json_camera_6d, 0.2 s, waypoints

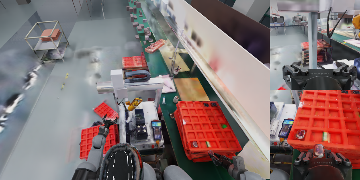R 533 443 879, -5 3 100, 99 -9 5, 34. L -221 240 1231, 20 -56 80, 98 14 -14, 102. Camera 1282, -2 -64 -76
{"right": {"position": [0.533, 0.443, 0.879], "rotation": [-0.093, -0.995, 0.024, 0.994, -0.092, 0.053], "gripper": 0.034}, "left": {"position": [-0.221, 0.240, 1.231], "rotation": [0.034, -0.816, -0.578, 0.980, 0.141, -0.142], "gripper": 0.102}}

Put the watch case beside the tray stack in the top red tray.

{"right": {"position": [0.525, 0.405, 0.898], "rotation": [-0.040, -0.999, 0.037, 0.999, -0.040, 0.005], "gripper": 0.022}, "left": {"position": [-0.221, 0.240, 1.231], "rotation": [0.034, -0.816, -0.578, 0.980, 0.141, -0.142], "gripper": 0.102}}
